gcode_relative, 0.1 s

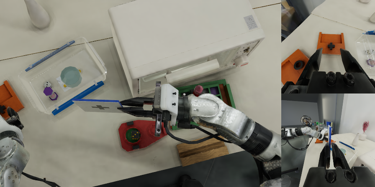R 283 21 202, 27 96 -1, 96 -27 -2, 4. L 362 323 50, 72 33 -62, 41 -91 0, 43. Camera 142 16 819, 25 -5 -97, -21 -98 0

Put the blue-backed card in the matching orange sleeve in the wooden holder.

T1 G91 G1 X0.0 Y0.0 Z0.0 A0.0 B0.0 C0.0 S0.0
T2 G91 G1 X-0.1 Y-0.2 Z0.4 A0.1 B0.0 C-0.1 S44.0
